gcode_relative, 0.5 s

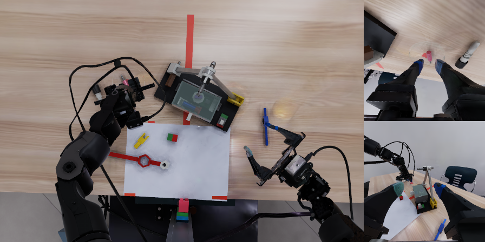R 263 -161 202, 63 76 14, 77 -64 0, 69. L 394 183 34, 35 6 -94, -34 94 -7, 27. Camera 222 20 1209, 7 0 -100, 4 -100 0

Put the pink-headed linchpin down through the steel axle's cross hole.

T1 G91 G1 X0.0 Y0.0 Z0.0 A0.0 B0.0 C0.0 S69.8
T2 G91 G1 X4.5 Y0.0 Z-13.5 A0.0 B0.0 C0.0 S26.7
